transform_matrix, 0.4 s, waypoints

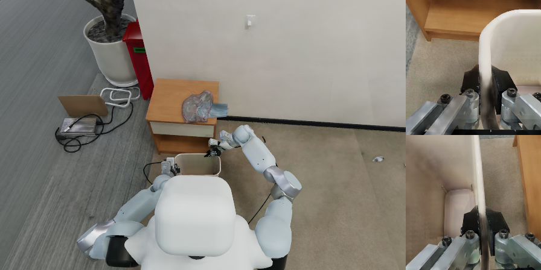R 560 -15 254, -5 67 -74, 100 2 -5, 7. L 498 161 253, 71 -4 -71, 2 -100 7, 11. Camera -99 -17 1483, 55 1 -84, 3 -100 0
right matrix: 0.015 0.999 -0.049 0.560 0.743 0.021 0.669 -0.015 0.669 -0.046 -0.742 0.254; gripper: 0.007
left matrix: 0.708 0.021 0.706 0.498 0.066 -0.997 -0.036 0.161 0.703 0.072 -0.707 0.253; gripper: 0.011

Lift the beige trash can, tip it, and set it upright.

right matrix: 0.145 0.977 0.155 0.477 0.713 -0.212 0.668 -0.038 0.686 0.014 -0.727 0.379; gripper: 0.000
left matrix: 0.651 -0.221 0.726 0.461 -0.108 -0.974 -0.199 0.148 0.751 0.051 -0.658 0.379; gripper: 0.000
